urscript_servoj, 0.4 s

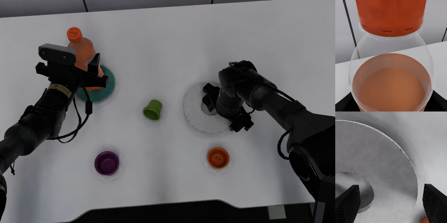R joints 22 120 -79 -1 54 73, 364 -168 41, 0 0 -100, -77 -63 0, 66. L joints -15 108 -57 5 -25 -4, 500 163 156, 87 -28 -40, -31 -95 1, 60. Camera 31 2 947, 37 -3 -93, -8 -100 0
servoj([0.3783, 2.0901, -1.3757, -0.0190, 0.9477, 1.2691]) # right
rq_move(86) # right
servoj([-0.2674, 1.8860, -0.9914, 0.0884, -0.4432, -0.0626]) # left
rq_move(101) # left

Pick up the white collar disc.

servoj([0.3745, 2.1067, -1.3596, -0.0155, 0.9226, 1.2637]) # right
rq_move(99) # right
servoj([-0.2676, 1.9042, -0.9812, 0.0718, -0.4643, -0.0492]) # left
rq_move(136) # left
